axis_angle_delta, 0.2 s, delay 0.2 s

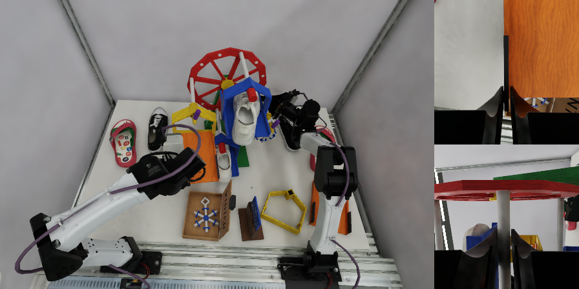R 554 -136 264, 60 79 13, -4 19 -98, 14. L 220 155 233, 66 10 -74, 15 -99 0, 5. Camera -127 33 931, 57 0 -82, 3 -100 3

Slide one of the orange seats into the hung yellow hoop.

right position: -0.1 0.4 -1.2; rotation: -0.74 0.62 0.25 1.0; gripper: 0.0
left position: 1.4 -0.3 0.0; rotation: -0.21 0.63 -0.75 1.2; gripper: 0.0
